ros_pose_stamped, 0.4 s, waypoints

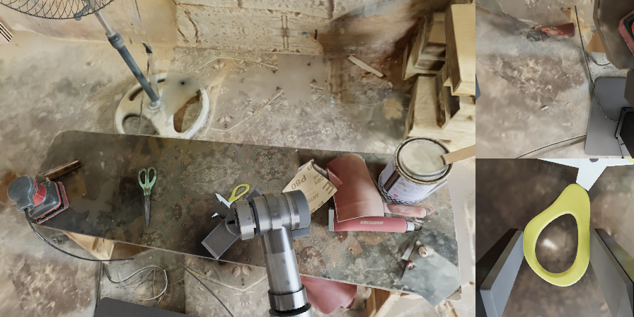R 480 -289 27, 20 28 -94, 82 -58 0, 36. L 454 432 155, -1 1 -100, 4 -100 -1, 80. Camera 315 -461 727, 43 24 -87, 18 -97 -18
right_pose: {position: {x: 0.4805, y: -0.2890, z: 0.0275}, orientation: {x: -0.875, y: -0.452, z: -0.153, w: 0.080}}
right_gripper: {position: 0.0356}
left_pose: {position: {x: 0.4543, y: 0.4316, z: 0.1548}, orientation: {x: -1.000, y: -0.018, z: 0.003, w: 0.005}}
left_gripper: {position: 0.0800}

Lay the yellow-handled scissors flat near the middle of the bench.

right_pose: {position: {x: 0.4821, y: -0.2883, z: 0.0181}, orientation: {x: -0.874, y: -0.454, z: -0.156, w: 0.082}}
right_gripper: {position: 0.0000}
left_pose: {position: {x: 0.4542, y: 0.4313, z: 0.1547}, orientation: {x: -1.000, y: -0.017, z: 0.003, w: 0.004}}
